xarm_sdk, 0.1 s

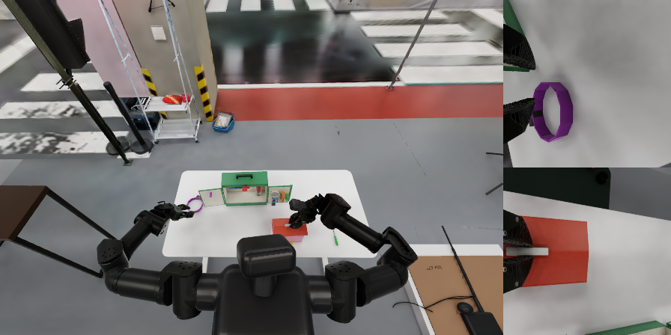R 375 -158 147, -3 46 -89, 100 6 0, 10. L 493 412 71, 49 -41 -77, 63 77 0, 37. Camera -114 14 1263, 62 3 -79, 2 -100 -2
right.set_servo_cartesian([375.5, -157.9, 147.0, -179.7, -27.6, 93.3])
right.set_gripper_position(91)
left.set_servo_cartesian([493.1, 411.7, 70.9, -179.7, 39.8, 140.8])
left.set_gripper_position(334)

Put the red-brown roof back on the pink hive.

right.set_servo_cartesian([375.4, -152.5, 143.5, -179.7, -27.6, 93.5])
right.set_gripper_position(0)
left.set_servo_cartesian([493.0, 411.9, 70.7, -179.7, 39.9, 140.8])
left.set_gripper_position(330)
